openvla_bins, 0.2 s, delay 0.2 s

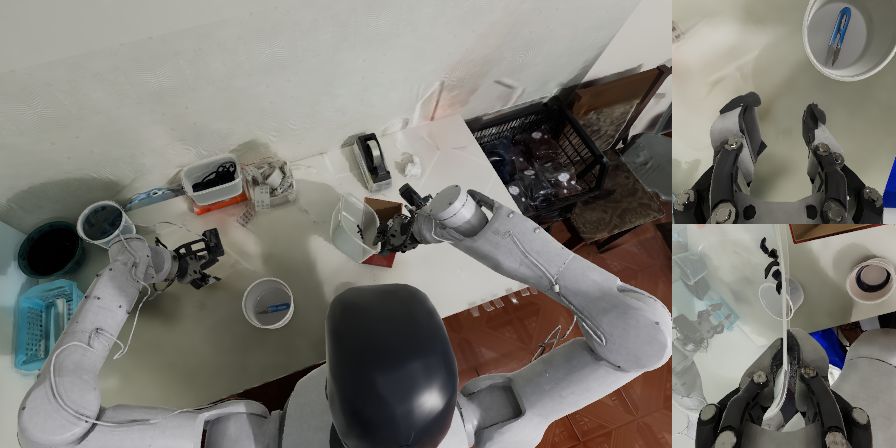R 97 46 940, -57 24 79, 72 61 33, 2. L -329 129 1044, 44 20 88, 41 82 -39, 35. Camera 1188, -1 -42 -91

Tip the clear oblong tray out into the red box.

132 126 129 120 113 135 0 128 128 128 128 128 128 76
